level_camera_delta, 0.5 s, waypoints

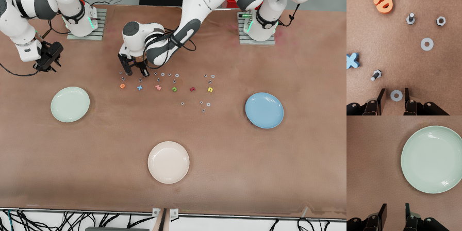R -545 859 520, 1 100 0, -49 0 -87, 32. L -153 1020 579, 0 100 -1, -44 1 90, 33. Camera 1033, 1 95 31, 100 -1 0

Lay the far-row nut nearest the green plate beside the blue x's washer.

R500500500500500500499 L530453478501500500499
